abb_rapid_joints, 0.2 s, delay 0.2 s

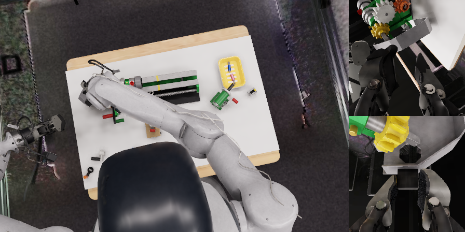R joints -27 -105 23 -47 133 -20 -59, 506 181 177, 39 30 -87, -61 79 0, 26. L joints 33 -34 11 -50 128 56 42, 399 331 120, 31 -84 -44, 16 50 -85, 20. Camera 155 -49 1361, 14 -3 -99, -20 -98 0
T_ROB_R: MoveAbsJ [-26.6,-105.2,23.2,-47.1,132.9,-19.5,-58.5], vmax, fine, tool0;
T_ROB_R: g_MoveTo 26.4;
T_ROB_L: MoveAbsJ [32.8,-33.7,11.4,-50.5,127.7,55.8,41.7], vmax, fine, tool0;
T_ROB_L: g_MoveTo 20.1;

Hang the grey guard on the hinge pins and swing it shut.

T_ROB_R: MoveAbsJ [-26.9,-105.8,23.0,-46.0,132.8,-19.2,-57.7], vmax, fine, tool0;
T_ROB_R: g_MoveTo 0.0;
T_ROB_L: g_MoveTo 20.2;
